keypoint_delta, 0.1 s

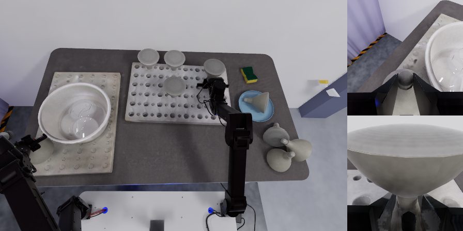R 277 878 681, 1 26 97, 100 0 -1, 33. L -498 719 223, -46 66 60, 79 -1 61, 23. Camera 925, 6 90 44, 100 -7 0

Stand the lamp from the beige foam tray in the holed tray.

R500500500533500500467500500 L499498500481498486518498514
